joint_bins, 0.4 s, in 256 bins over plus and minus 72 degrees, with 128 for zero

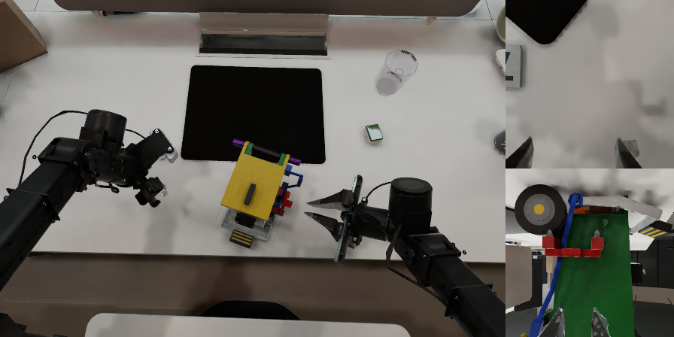R joints 8 84 39 -3 -56 138, 300 -118 116, 27 87 -42, -96 29 0, 20. L joints -7 101 74 -48 12 42, 370 224 76, 20 -25 -95, -77 -64 1, 53. Camera 143 -4 756, 35 1 -94, 4 -100 0

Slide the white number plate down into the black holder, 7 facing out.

128 128 128 128 128 128 56 135 153 154 126 131 137 154
